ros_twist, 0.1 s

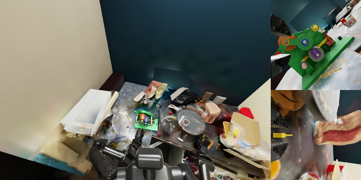R 370 -667 15, 74 -61 -30, -63 -78 2, 30. L 384 17 152, 92 -33 -21, 9 71 -70, 40. Camera -75 76 1192, 70 -1 -71, -2 -100 0

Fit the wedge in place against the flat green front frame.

right_twist: {linear: {x: -0.003, y: -0.002, z: 0.000}, angular: {x: 0.00, y: 0.00, z: 0.00}}
right_gripper: {position: 0.000}
left_twist: {linear: {x: 0.000, y: 0.000, z: 0.000}, angular: {x: 0.00, y: 0.00, z: 0.00}}
left_gripper: {position: 0.041}
